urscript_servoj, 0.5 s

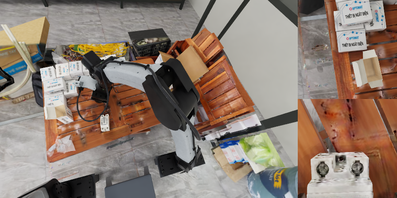R joints 36 123 90 -40 -11 -35, 362 76 22, 12 32 -94, 95 -30 2, 61. L joints 14 77 99 -84 7 12, 276 277 306, 48 -1 -88, 0 -100 1, 98. Camera 47 -5 583, 40 -24 -88, -24 -96 15
servoj([0.6357, 2.1484, 1.5751, -0.6996, -0.1883, -0.6119]) # right
rq_move(97) # right
servoj([0.2413, 1.3443, 1.7221, -1.4587, 0.1181, 0.2079]) # left
rq_move(1) # left

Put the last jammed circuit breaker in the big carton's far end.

servoj([0.6255, 2.1097, 1.5462, -0.6887, -0.2311, -0.6282]) # right
rq_move(255) # right
rq_move(0) # left
